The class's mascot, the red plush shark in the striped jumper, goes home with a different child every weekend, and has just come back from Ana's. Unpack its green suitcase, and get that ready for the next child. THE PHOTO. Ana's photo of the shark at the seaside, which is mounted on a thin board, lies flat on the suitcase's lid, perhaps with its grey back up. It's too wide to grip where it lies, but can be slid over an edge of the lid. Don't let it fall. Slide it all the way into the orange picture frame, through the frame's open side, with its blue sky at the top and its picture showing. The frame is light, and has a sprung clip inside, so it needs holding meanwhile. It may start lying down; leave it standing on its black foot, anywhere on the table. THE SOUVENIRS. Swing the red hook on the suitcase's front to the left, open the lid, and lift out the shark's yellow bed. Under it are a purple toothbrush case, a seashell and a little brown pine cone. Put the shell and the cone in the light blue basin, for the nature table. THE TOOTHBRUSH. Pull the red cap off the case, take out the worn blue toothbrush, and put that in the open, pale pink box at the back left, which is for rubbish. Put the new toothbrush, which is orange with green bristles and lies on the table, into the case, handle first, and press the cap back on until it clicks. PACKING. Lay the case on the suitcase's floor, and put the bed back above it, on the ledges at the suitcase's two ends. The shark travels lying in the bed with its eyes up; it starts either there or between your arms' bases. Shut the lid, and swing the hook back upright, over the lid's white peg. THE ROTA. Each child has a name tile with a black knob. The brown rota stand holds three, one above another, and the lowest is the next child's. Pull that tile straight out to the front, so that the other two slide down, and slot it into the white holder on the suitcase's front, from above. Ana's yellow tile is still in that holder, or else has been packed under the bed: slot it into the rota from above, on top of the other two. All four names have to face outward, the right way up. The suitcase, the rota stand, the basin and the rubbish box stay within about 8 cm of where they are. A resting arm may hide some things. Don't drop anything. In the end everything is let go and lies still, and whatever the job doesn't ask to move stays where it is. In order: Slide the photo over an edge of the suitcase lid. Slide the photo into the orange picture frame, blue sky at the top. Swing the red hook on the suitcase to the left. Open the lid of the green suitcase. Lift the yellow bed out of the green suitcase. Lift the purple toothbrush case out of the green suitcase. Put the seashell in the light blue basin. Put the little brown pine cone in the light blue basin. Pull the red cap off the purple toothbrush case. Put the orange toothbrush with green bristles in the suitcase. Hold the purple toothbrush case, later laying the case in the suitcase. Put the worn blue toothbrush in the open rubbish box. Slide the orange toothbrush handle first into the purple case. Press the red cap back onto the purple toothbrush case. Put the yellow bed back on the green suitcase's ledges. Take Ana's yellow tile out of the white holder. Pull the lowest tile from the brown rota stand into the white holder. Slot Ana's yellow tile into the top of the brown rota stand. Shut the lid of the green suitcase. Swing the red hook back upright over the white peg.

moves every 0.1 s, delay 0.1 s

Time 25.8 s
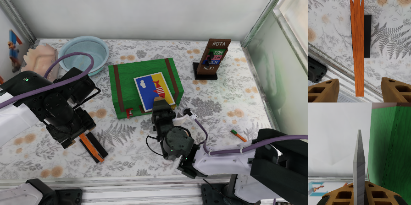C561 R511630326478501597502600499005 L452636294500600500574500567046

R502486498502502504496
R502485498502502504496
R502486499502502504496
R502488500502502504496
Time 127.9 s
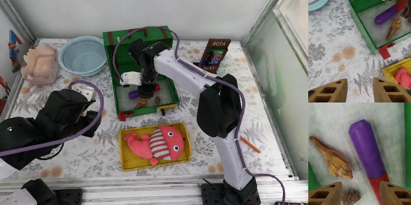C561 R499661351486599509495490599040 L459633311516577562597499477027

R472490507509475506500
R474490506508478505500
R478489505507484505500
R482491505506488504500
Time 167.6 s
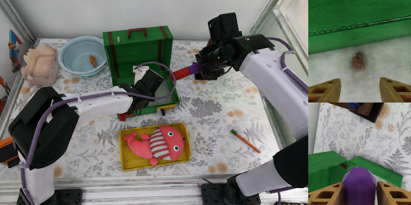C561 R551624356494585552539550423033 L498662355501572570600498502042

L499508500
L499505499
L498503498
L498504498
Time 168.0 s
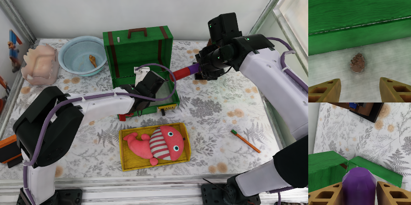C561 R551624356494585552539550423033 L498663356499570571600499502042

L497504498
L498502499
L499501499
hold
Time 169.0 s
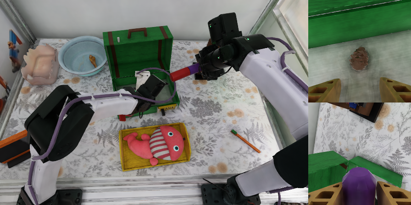C561 R551624356494585552539550423033 L497671357496573569600502504042

L502496520502496495500
L504496518503497495500
L505495515502497495500
L505495514502498496500
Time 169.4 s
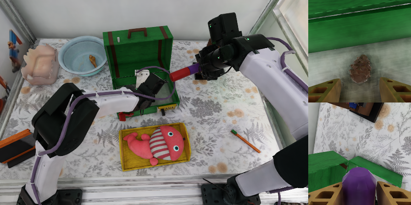C561 R551624356494585552539550423033 L497673360494573569600502507042

L505495515503498496500
L503497515502498497500
L502499515502498498500
L502498513502498498500
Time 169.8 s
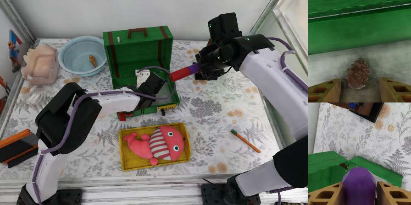C561 R551624356494585552539550423033 L498674362494572569600501507042

L500498511
L499498509
L499498508
L499498508
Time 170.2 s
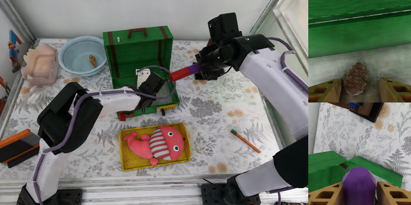C561 R551624356494585552539550423033 L498674363494571570600501508042

L500498508
L499498506
L500498503
L501498501
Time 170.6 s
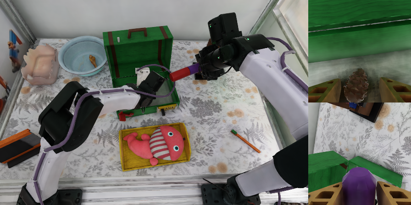C561 R551624356494585552539550423033 L497674364494571570600500509042

L502498500
L501498500
hold
hold
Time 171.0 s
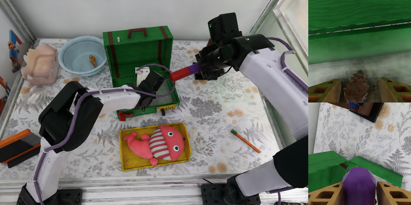C561 R551624356494585552539550423033 L498674365494571570600500509042

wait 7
L501498500
L501498500
L501498500
L501498500
L501498500
L501498500
L496488485499498501500
L490477471499496503500
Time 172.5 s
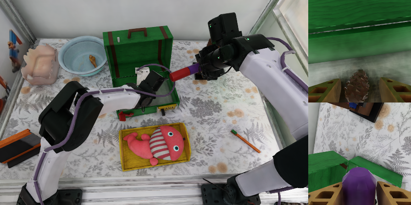C561 R551624356494585552539550423033 L497674365493571570600500509042

L498466468500501501500
L508457470503506499500
L510464482504513497500
L504478489503518498500
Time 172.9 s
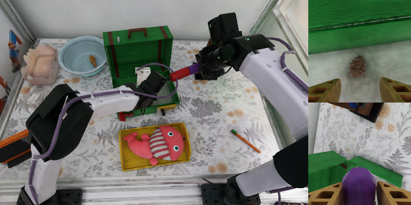C561 R551624356494585552539550423033 L499665358496571570600499506042

L497492493501522499500
L495495497502525499500
L495493501503520498500
L499490502505515498500
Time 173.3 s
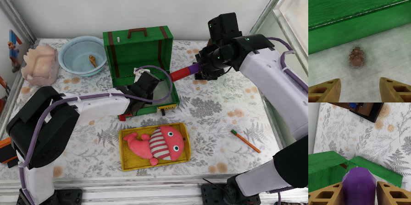C561 R551624356494585552539550423033 L497665354508574567599501488042

L503489502505511497500
L501491501504509497500
L497492501504507498500
L494492502504506498500
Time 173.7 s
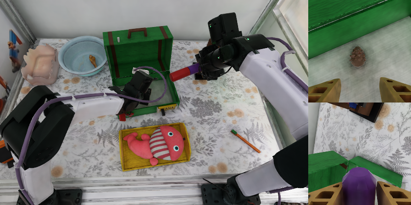C561 R551624356494585552539550423033 L496666355514574566598501478042

L497491501504504497500
L500489501504503497500
L503488500504503497500
L503488500504502497500
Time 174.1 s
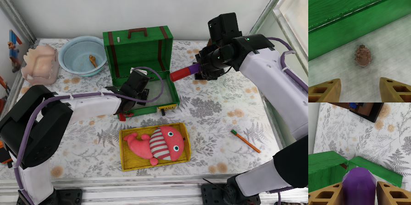C561 R551624356494585552539550423033 L494667355515574565597502476042

L502488500504502497500
L502487500504502496500
L502489501504502497500
L502493501503501498500
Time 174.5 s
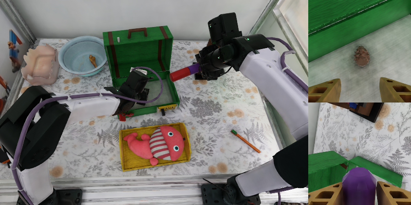C561 R551624356494585552539550423033 L494665355517573567597501474042

L501498501
L499502499
L499502499
hold
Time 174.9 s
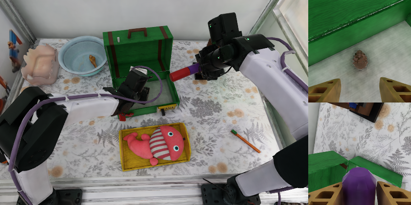C561 R551624356494585552539550423033 L495664355519571568597500474042

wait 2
L504508508
L507514514
L509518519
L509521519
L508523517
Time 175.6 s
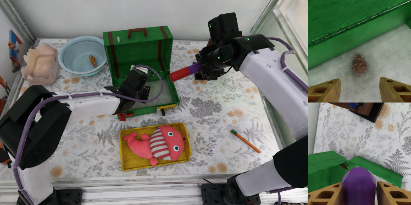C561 R551624356494585552539550423033 L496665358519570569597499474042

L507520515
L507518515
L506517513
L505518512
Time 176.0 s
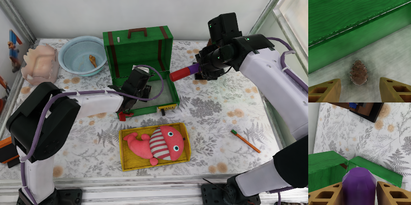C561 R551624356494585552539550423033 L497668361519570569597500474042

L504518512
L503518512
L502516512
L503515509
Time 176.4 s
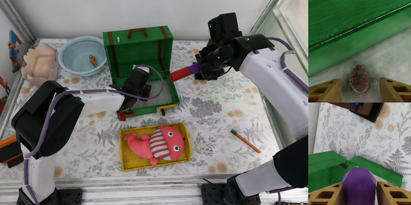C561 R551624356494585552539550423033 L497670363519570569597500474042

L504513507
L504513506
L504513506
L504513506
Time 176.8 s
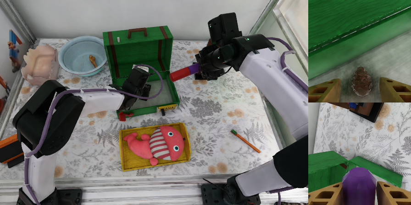C561 R551624356494585552539550423033 L497670364519570569597500474042

L502512504
L500507501
L500502501
hold
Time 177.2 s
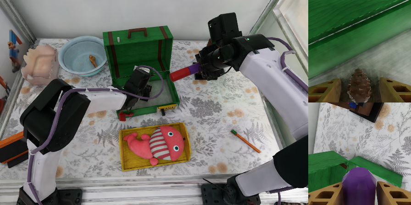C561 R551624356494585552539550423033 L497674365518571568597500474042

hold
hold
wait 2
L500501500500499500495
L500501500500499500495
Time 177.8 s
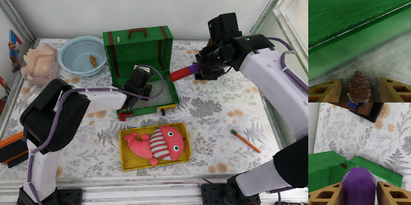C561 R551624356494585552539550423033 L498673365519571568597500474041

L499501500500499500490
L499500500500499500490
L500499500500499500490
L500499500500499500490
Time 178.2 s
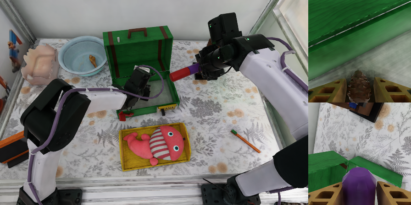C561 R551624356494585552539550423033 L498674365519571568597500474028

L500499500500499500490
L499500500500499500490
L499501499500499500490
L499500499500499500495
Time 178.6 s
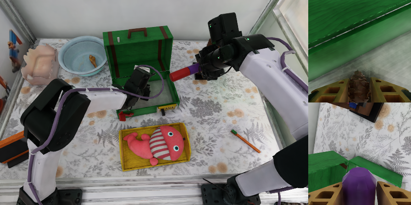C561 R551624356494585552539550423033 L498674365519571568597500474021

L499500499500499500495
L490489484498497502495
L482479468495496504505
L474468461494495505500
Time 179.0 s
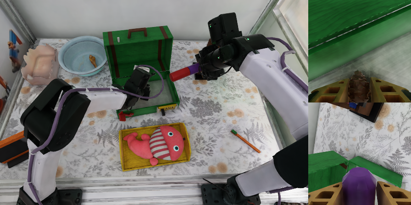C561 R551624356494585552539550423033 L497674364517571568597500475021

L473458460495496504500
L464452472496494502500
L451457479495491502500
L442460483493490503500
